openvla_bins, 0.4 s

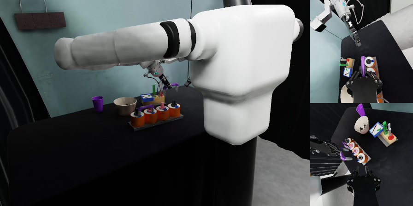R 176 -104 1164, -60 80 -5, 14 17 98, 26. L 70 -87 1065, 40 38 83, 40 74 -54, 13. Camera 525, -1 -92 -39

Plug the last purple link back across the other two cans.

128 128 128 128 128 128 97 129 154 133 89 117 126 0
